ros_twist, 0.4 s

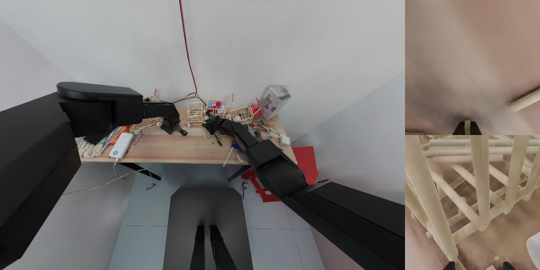R 633 10 22, 53 66 -53, 78 -62 1, 28. L 596 226 14, 18 29 -94, -86 51 0, 3. Base. Camera 218 27 608, 49 0 -87, -1 -100 0

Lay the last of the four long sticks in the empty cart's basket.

right_twist: {linear: {x: 0.000, y: 0.000, z: 0.000}, angular: {x: 0.00, y: 0.00, z: 0.00}}
right_gripper: {position: 0.023}
left_twist: {linear: {x: -0.020, y: -0.022, z: 0.005}, angular: {x: 0.04, y: -0.01, z: -0.01}}
left_gripper: {position: 0.000}
cmd_vel: {linear: {x: 0.000, y: 0.000}, angular: {z: 0.000}}
